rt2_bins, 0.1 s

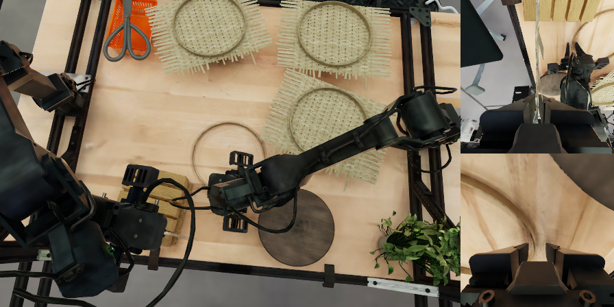R -197 36 15, 0 43 -90, -100 0 1, 22. L -302 137 263, -8 -50 -86, 99 -14 0, 2. Camera -305 20 829, 25 2 -97, 9 -100 1

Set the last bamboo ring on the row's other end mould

0 128 128 128 128 128 128 255 128 128 128 128 128 128 255
